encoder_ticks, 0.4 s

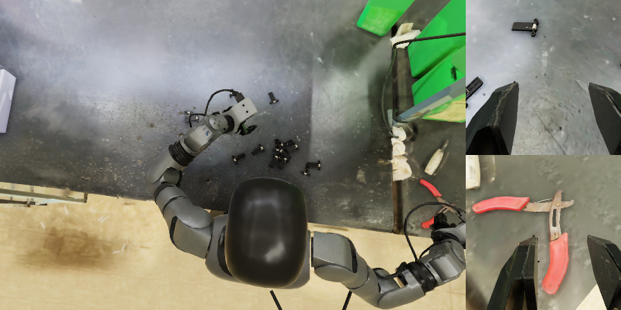R joints 19 -46 -61 14 40 53 16, 116 -536 45, 55 -52 -65, -69 -72 -1, 39. L joints -50 47 -27 -16 -42 64 -16, 345 51 63, 51 -57 -64, -79 -61 -9, 58. Camera 34 57 813, 24 4 -97, 13 -99 0
2263,1525,1351,2205,2505,2647,2230,39,1479,2579,1739,1862,1573,2778,1868,58

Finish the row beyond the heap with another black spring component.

2263,1525,1351,2205,2505,2647,2230,40,1531,2679,1651,1694,1520,2751,1763,58
